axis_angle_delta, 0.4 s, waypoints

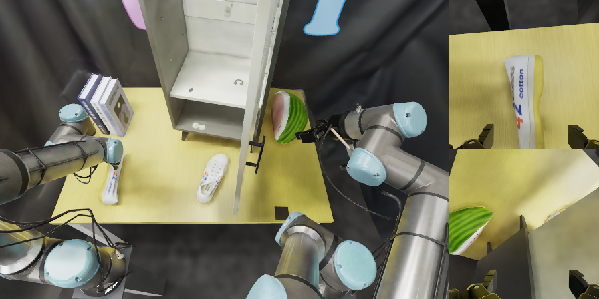R 388 -292 413, 49 41 -77, -58 81 7, 88. L 392 469 134, -10 2 -99, 9 100 1, 87. Camera -97 -23 1053, 54 0 -84, 1 -100 1

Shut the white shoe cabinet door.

right position: -3.8 10.7 -6.9; rotation: 0.22 -0.44 0.87 24.0
left position: 0.0 0.0 0.0; rotation: -0.27 0.33 -0.90 0.1; gripper: 8.8
